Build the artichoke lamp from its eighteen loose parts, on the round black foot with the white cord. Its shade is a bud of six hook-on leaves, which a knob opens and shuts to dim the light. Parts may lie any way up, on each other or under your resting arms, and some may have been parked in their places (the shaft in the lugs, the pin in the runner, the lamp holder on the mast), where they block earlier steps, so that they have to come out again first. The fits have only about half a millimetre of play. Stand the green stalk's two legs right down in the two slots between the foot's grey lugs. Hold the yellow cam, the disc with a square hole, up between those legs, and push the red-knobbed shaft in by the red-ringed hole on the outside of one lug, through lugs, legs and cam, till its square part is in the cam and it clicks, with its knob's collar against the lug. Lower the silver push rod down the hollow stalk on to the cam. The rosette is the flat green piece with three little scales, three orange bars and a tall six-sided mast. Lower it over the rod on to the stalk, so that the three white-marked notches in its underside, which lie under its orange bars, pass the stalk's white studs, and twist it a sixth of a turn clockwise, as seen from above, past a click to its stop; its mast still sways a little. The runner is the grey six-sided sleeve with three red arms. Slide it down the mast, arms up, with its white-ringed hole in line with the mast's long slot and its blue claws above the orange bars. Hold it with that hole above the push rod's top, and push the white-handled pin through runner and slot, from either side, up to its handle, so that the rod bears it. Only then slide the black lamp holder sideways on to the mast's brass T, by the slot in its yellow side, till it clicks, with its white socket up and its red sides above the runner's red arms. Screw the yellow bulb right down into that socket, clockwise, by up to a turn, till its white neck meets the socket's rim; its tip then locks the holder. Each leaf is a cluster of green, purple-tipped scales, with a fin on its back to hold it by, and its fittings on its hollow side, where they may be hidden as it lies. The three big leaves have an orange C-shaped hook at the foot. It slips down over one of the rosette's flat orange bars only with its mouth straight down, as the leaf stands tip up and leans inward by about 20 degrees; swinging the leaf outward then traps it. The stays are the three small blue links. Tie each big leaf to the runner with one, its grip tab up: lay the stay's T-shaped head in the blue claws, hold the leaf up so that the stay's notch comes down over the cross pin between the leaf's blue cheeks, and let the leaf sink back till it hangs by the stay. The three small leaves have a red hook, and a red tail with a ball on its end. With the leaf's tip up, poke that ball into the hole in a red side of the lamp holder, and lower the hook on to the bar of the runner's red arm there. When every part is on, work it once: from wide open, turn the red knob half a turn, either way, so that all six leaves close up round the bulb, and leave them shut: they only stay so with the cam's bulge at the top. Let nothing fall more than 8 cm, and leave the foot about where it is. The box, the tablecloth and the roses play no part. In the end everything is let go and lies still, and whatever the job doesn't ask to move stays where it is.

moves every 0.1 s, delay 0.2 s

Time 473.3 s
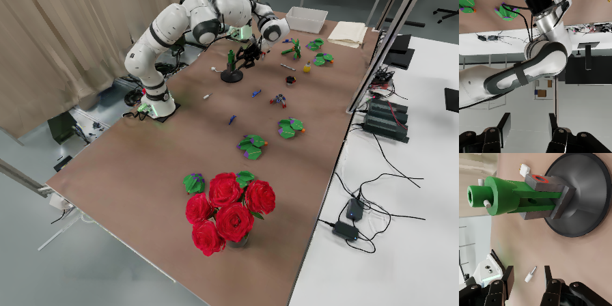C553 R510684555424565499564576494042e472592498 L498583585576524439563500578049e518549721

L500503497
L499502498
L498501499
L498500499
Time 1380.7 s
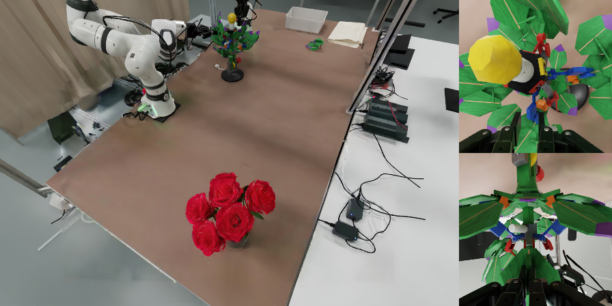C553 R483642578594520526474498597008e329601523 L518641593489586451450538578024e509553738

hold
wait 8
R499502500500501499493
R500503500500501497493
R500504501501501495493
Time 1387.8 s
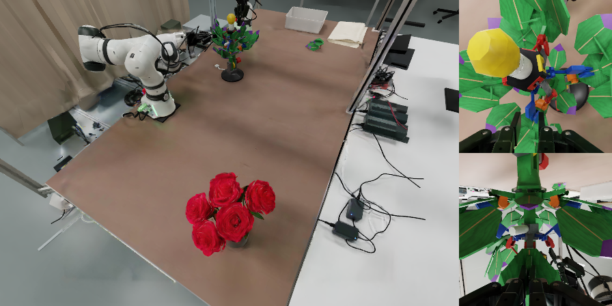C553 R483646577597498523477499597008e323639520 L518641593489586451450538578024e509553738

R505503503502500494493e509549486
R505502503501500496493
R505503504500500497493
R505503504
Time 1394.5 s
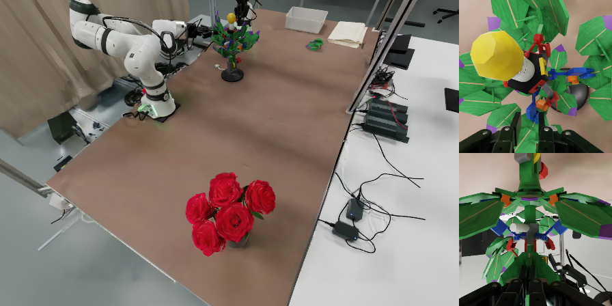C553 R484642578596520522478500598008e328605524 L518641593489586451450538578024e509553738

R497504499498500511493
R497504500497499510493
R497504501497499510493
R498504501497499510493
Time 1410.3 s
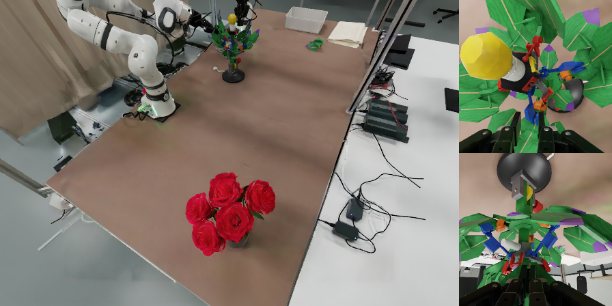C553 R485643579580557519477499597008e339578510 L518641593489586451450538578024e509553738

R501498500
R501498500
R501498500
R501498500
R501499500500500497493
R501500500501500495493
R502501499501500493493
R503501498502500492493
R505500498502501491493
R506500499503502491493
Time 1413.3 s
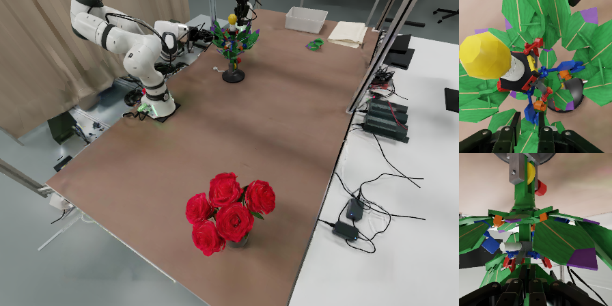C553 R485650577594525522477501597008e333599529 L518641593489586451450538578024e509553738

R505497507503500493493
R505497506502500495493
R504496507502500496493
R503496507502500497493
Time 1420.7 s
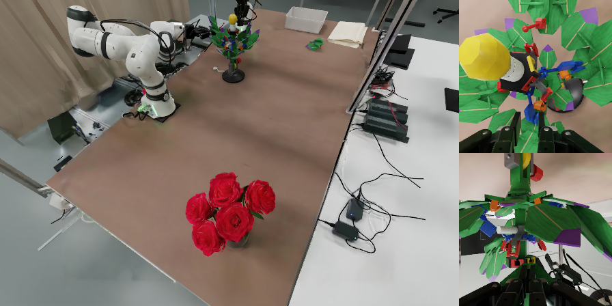C553 R481643579596517523477501597008e324613520 L518641593489586451450538578024e509553738

R500502499
R500502499
R499501502504501503493
R499500506509502506493
R497496515519504511493
R495494525528505516493
R493488535538507522493
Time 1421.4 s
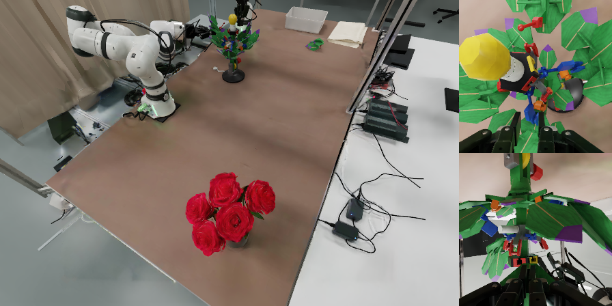C553 R481641579596519521480489598008e324612518 L518641593489586451450538578024e509553738

R492484541545509527493
R492477543549511530493
R492471542550513531493e504488502
R494463538550515531493e504491505
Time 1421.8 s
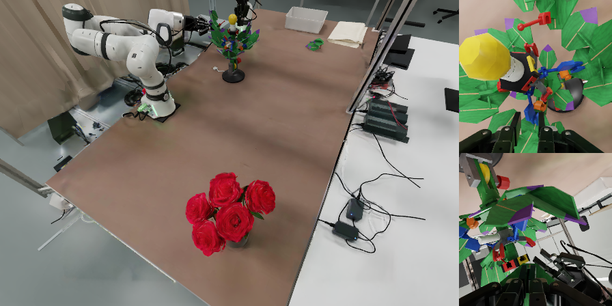C553 R479636587592530523494451587008e324609517 L518641593489586451450538578024e509553738

R496456533549517530493
R498447526548519529493
R502442520548521529493
R508436512546523530493
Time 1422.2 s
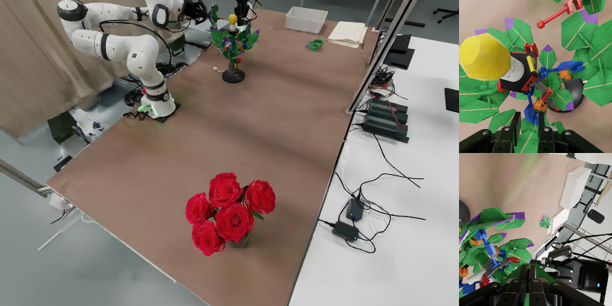C553 R475623598581549531533417545008e326604516 L518641593489586451450538578024e509553738

R513433505545524531493e516477521
R518431495544526531493
R522430487542527532493
R527431477541528534493
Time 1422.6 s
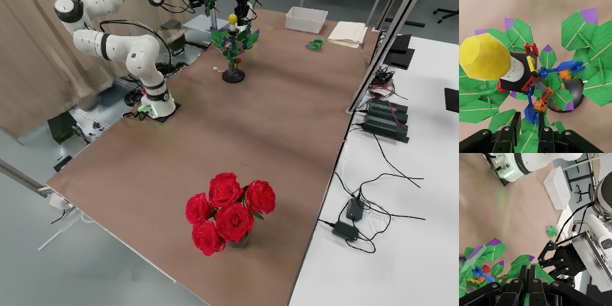C553 R475604599571557540564424495008e328599518 L518641593489586451450538578024e509553738

R531432469539529536493
R539437460538531537493
R545442454536531539493
R555456455535533540493e552434512
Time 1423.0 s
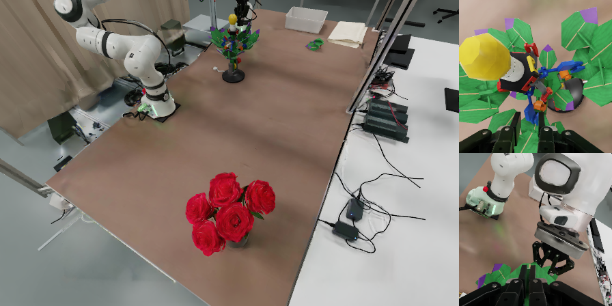C553 R477584591562562548578461451008e334592522 L518641593489586451450538578024e509553738

R563467456533534540493
R573483463531536541493
R579495467529537541493
R586508472528538541493
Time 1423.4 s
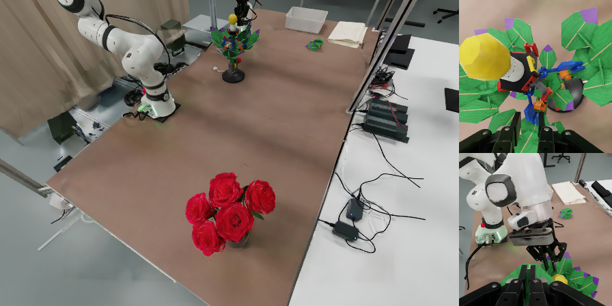C553 R489576580553566554562513423008e345579526 L518641593489586451450538578024e509553738

R590516476527539541493
R592525480527541540493
R593530481527541540493
R593535479526542539493
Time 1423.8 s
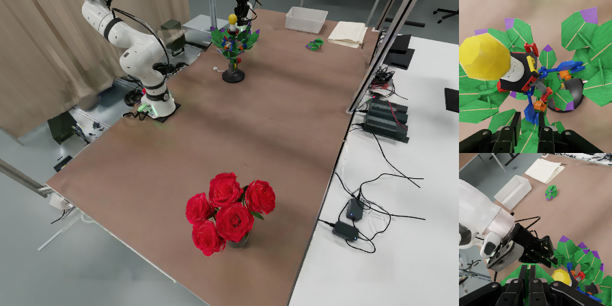C553 R507581574546571553523547415008e361568529 L518641593489586451450538578024e509553738

R594537476526543537493
R593541473525544536493
R591544470525545535493e593470467
R586548467523545534493e592473456
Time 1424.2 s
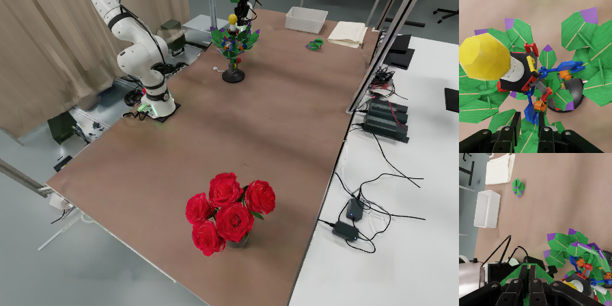C553 R528596569539577551466563430008e382559531 L518641593489586451450538578024e509553738

R582550464522544533493
R573547465520540530493
R558526472517529520493
R549511476515524514493
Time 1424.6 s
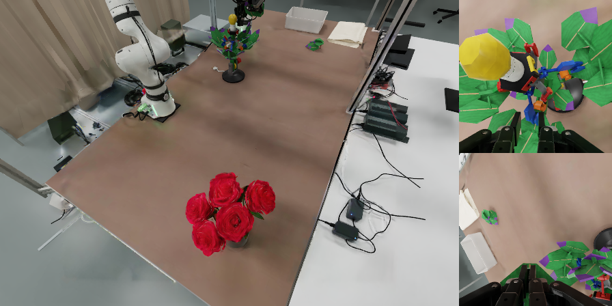C553 R549621561533582546418549470008e406554523 L518641593489586451450538578024e509553738

R542500478513521511493
R544509473512525513493e537512508
R547521467510529515493
R546528466508530516493
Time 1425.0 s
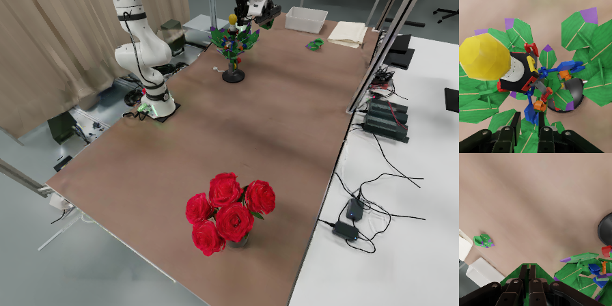C553 R557630557529581551407537494008e421554518 L518641593489586451450538578024e509553738

R547534465504530515493
R543528470502526512493
R540520476501522509493
R536509480501518506493
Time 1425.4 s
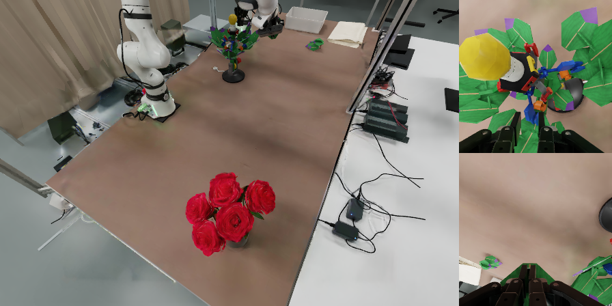C553 R563642550526583550404521517008e428559524 L518641593489586451450538578024e509553738

R533500482502515504493
R529490485503511501493
R525483487503508499493
R523479488503506498493
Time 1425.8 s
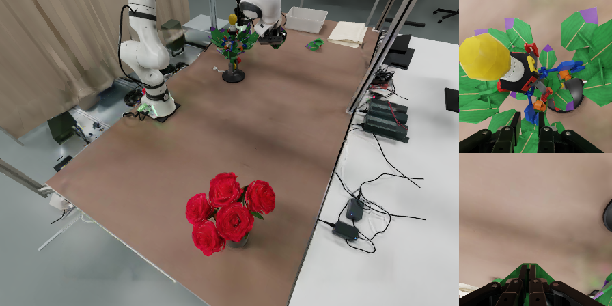C553 R566651548525585546405513528008e434564530 L518641593489586451450538578024e509553738

R522477490503506497493
R522477490502505497493
R521477490502505497493
R521478490502505497493
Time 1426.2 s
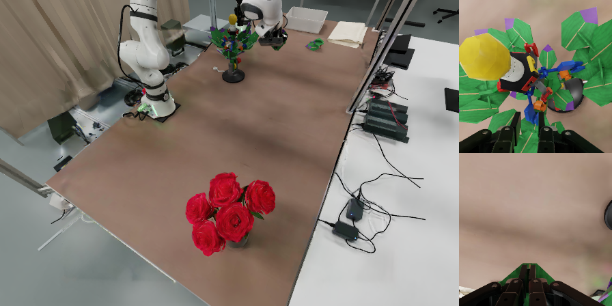C553 R567651547525585546405512530008e435565530 L518641593489586451450538578024e509553738

R521478489502505497493
R521478489502505497493
R521478489502505497493
R521478489502505497493
R518481491502504497493
R512488494501503498493
R505495498
R501499501
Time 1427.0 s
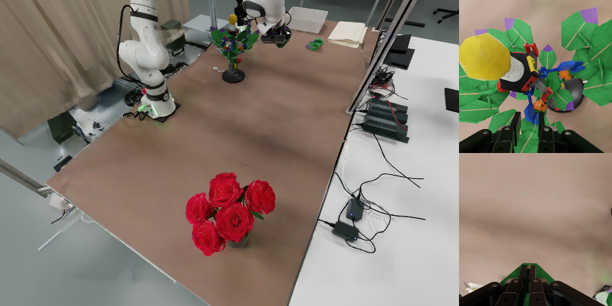C553 R572646544529584546407514533008e436565530 L518641593489586451450538578024e509553738

hold
hold
hold
hold
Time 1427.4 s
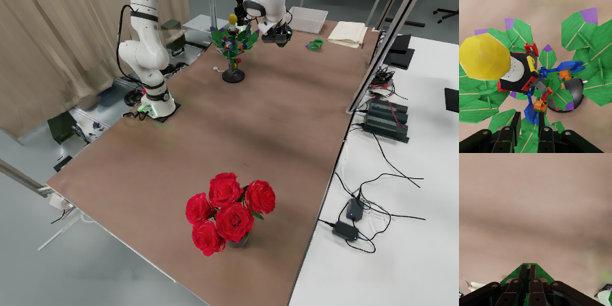C553 R572646545529584546407514534008e436565529 L518641593489586451450538578024e509553738

L503496498500497503500
L506492497501493505500
L515483495502483512500
L523474493503475518500
L533465494505466524500
L541458495506460528500
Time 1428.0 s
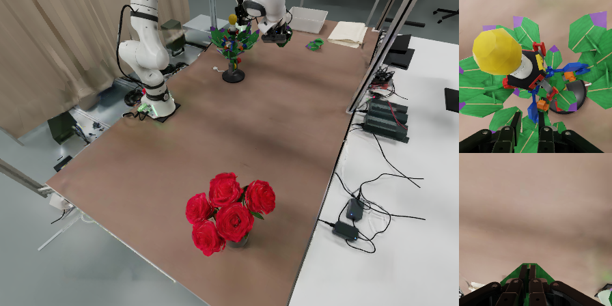C553 R572646545529584546407514534008e436565529 L521638591488586450438533571024e508553737

L547455497507456531500
L550454498508454532500
L550457495509453532500e507496485
L548459490509453532500e513493479
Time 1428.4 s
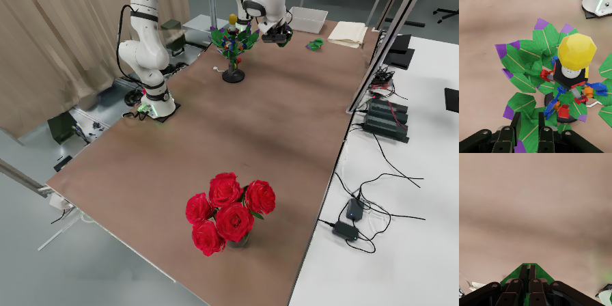C553 R572646544529584546407514534008e436565529 L536627589485585449408506538024e508553734

L547465480510453531500
L548471471512453530500
L550479462513453528500
L551484455513454527500
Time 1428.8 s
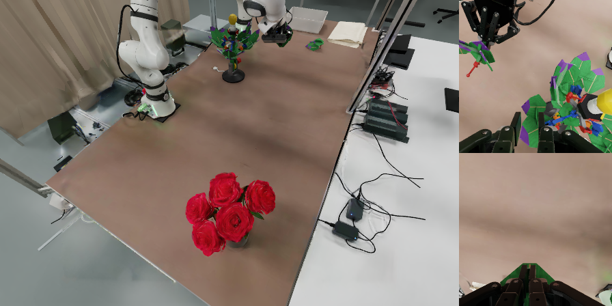C553 R572646544530584546407514534008e436565529 L552613584485583447406472482024e510551727

L548489454511457524500
L546492457510460522500
L542495464509465519500
L540496468508468516500
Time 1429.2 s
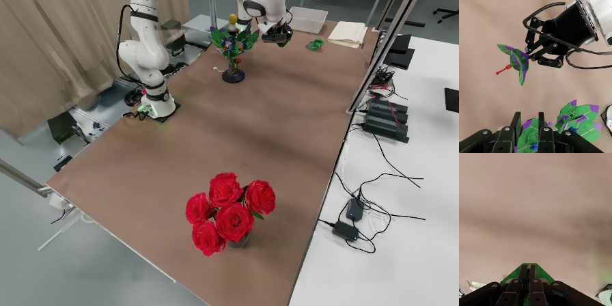C553 R572645545530584546407514534008e436565529 L564610574489585448429457444024e518549717

L532502473506475512500
L525508475505480510500
L516512480503488506500
L510513483502493503500
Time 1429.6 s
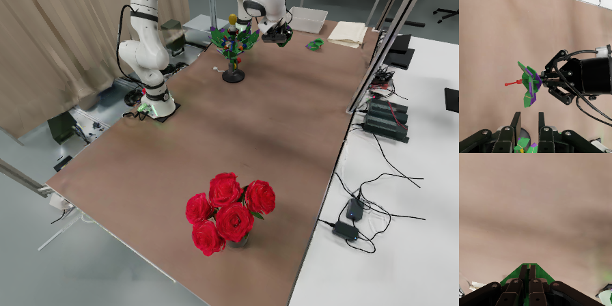C553 R572645545530584546407514534008e436565529 L574610566491587451454453425024e528549709

L506509489501496501500
L506505493501497501500
L506502496
L506500497
